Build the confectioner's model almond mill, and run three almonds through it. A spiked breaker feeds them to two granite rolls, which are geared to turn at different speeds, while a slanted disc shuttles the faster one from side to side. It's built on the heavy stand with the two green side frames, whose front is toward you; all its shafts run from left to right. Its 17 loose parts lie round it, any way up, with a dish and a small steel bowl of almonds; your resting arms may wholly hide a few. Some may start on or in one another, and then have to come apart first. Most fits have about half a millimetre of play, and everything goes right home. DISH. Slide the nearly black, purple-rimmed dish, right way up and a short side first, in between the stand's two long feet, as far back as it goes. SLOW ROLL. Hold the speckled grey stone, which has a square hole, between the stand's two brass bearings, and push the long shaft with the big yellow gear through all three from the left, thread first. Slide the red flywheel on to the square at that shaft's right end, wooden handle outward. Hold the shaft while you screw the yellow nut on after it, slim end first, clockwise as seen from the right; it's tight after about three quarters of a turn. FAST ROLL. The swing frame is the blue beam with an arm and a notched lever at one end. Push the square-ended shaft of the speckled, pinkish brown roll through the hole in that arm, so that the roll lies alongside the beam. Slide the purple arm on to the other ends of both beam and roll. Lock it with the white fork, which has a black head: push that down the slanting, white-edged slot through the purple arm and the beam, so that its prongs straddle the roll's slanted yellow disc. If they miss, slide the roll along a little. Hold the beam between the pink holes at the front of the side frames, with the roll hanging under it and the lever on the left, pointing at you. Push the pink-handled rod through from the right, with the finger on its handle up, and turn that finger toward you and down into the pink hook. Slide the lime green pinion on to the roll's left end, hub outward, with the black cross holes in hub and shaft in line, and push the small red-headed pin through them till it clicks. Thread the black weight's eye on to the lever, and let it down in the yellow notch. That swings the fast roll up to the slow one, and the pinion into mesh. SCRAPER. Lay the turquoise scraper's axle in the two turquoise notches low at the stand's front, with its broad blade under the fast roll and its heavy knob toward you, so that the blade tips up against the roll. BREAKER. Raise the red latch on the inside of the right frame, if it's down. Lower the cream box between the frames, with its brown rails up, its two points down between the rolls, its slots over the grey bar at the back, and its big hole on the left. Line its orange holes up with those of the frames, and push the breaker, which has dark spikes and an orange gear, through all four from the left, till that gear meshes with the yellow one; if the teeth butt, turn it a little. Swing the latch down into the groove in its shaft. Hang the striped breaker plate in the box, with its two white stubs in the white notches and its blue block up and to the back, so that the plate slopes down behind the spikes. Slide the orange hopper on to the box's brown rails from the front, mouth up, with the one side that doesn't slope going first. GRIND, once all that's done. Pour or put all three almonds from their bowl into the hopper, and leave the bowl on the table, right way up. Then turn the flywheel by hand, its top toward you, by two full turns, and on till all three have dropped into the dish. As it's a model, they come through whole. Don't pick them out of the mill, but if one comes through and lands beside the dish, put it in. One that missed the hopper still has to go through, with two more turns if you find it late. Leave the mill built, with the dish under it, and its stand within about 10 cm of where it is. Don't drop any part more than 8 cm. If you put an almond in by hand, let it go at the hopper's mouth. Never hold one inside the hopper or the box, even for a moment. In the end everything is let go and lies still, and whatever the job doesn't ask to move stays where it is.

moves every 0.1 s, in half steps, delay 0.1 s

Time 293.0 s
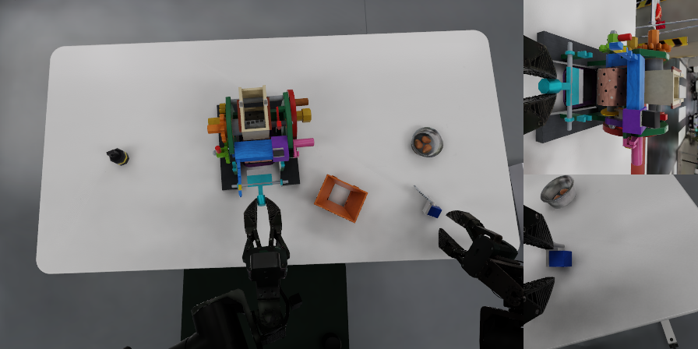C580 R600705259489585551470546417035e591637141 L494692271494546589600499508018e422662173

R503494510
R503492510
R505492509
R505492509
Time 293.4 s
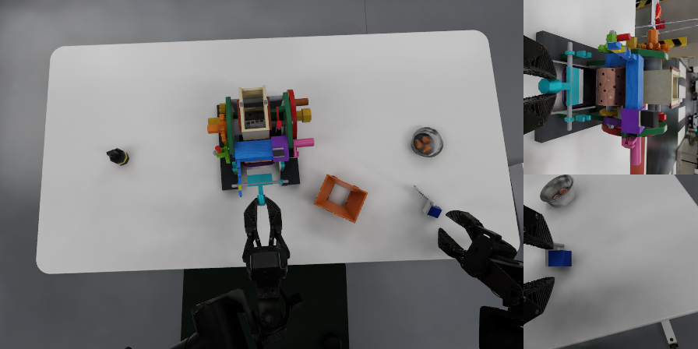C580 R600705259489585551470546417035e591638141 L494692272494546589600499508018e423662173

R503494508
R502496504
hold
hold
